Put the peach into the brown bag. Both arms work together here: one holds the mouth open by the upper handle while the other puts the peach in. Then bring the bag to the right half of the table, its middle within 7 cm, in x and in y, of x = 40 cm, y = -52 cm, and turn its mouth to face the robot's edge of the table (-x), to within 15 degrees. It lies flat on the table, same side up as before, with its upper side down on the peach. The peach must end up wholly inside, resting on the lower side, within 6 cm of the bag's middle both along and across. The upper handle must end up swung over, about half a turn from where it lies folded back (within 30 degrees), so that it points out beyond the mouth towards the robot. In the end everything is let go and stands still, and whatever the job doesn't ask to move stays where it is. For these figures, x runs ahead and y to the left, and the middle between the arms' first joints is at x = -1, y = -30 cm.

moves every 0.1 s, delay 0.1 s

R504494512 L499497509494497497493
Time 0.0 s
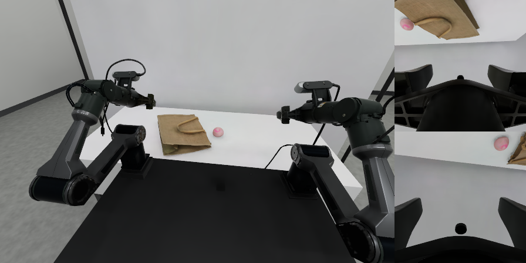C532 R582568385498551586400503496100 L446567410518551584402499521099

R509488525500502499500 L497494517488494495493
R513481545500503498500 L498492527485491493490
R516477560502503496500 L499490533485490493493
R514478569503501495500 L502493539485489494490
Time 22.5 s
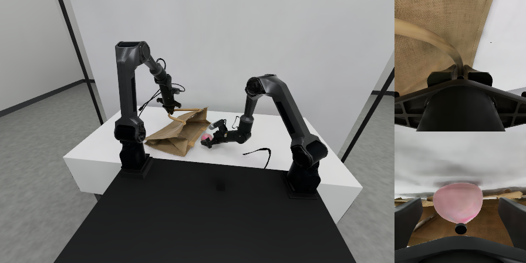C532 R514637449439553559430500429098 L462611479503595532407491536012

R495507504
R495508503
R495507503
R497505501500499499494
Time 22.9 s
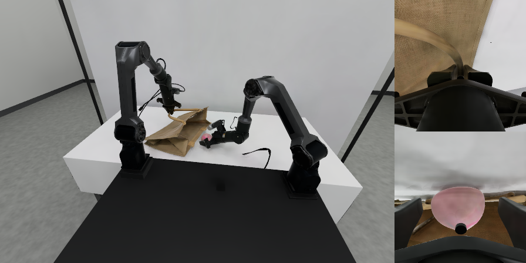C532 R512639451439553559430500428098 L462611479503595532407491536012

R499504500500500499494
R500503499500500499488
R500502499499500500488
R500502499500499500488
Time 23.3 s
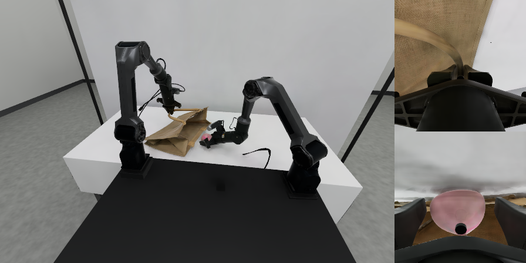C532 R512640451439553559430500429086 L462611479503595532407491536012

R500502499500499500488
R499501499500499500488
R499500499500499500488
R499500499500499500488
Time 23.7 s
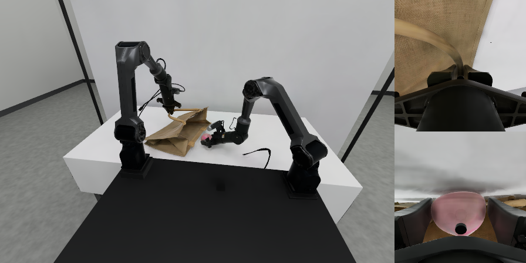C532 R512640451439553559430500429068 L462611479503595532407491536012

R499500499500499500488
R499500499500499500488
R499500499500499500488
R499500500500500500488
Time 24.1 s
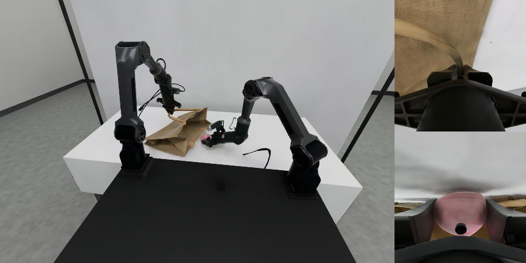C532 R512640451439553559430500428056 L462611479503595532407491536012

R500500500500500500494
R500500500500500500494
R500500500500500500494
R500500500500500500504
